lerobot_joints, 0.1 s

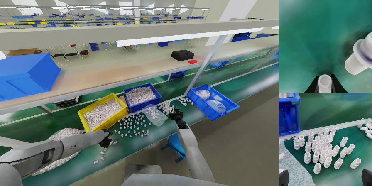R joints 8 -10 -1 91 -1 -20 -1, 600 -311 228, 89 -9 -44, -1 -99 17, 89. L joints 37 54 -95 -75 101 51 -23, 306 398 16, -32 7 -95, -20 -98 0, 15. Torso joints -38. Base. Camera 157 61 980, 69 0 -72, 1 -100 1
{"right_j1.pos": 8.0, "right_j2.pos": -9.6, "right_j3.pos": -0.9, "right_j4.pos": 91.5, "right_j5.pos": -0.6, "right_j6.pos": -20.4, "right_j7.pos": -1.3, "right_grip.pos": 99, "left_j1.pos": 36.7, "left_j2.pos": 54.5, "left_j3.pos": -95.0, "left_j4.pos": -75.2, "left_j5.pos": 101.1, "left_j6.pos": 51.1, "left_j7.pos": -23.2, "left_grip.pos": 17, "t1.pos": -38.0, "forward.pos": 0.0, "left.pos": 0.0, "turn_left.pos": 0.0}

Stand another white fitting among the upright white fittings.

{"right_j1.pos": 8.0, "right_j2.pos": -9.6, "right_j3.pos": -0.9, "right_j4.pos": 91.5, "right_j5.pos": -0.6, "right_j6.pos": -20.4, "right_j7.pos": -1.3, "right_grip.pos": 99, "left_j1.pos": 36.7, "left_j2.pos": 54.5, "left_j3.pos": -95.0, "left_j4.pos": -75.2, "left_j5.pos": 101.1, "left_j6.pos": 51.1, "left_j7.pos": -23.2, "left_grip.pos": 0, "t1.pos": -38.0, "forward.pos": 0.0, "left.pos": 0.0, "turn_left.pos": 0.0}
